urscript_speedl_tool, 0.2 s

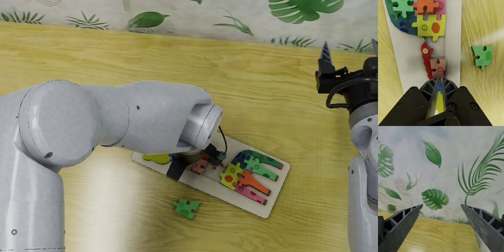R 276 781 427, -3 29 96, 100 -3 3, 78. L -8 1060 306, -1 100 1, -45 0 -89, 4. Camera 1084, 0 94 34, 100 0 0

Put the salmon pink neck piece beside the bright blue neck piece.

speedl(in_tool([0.000, 0.000, 0.000, 0.00, 0.00, 0.00]), a=5) # right
rq_move(0) # right
speedl(in_tool([0.001, 0.001, 0.008, 0.00, 0.00, 0.00]), a=5) # left
rq_move(255) # left
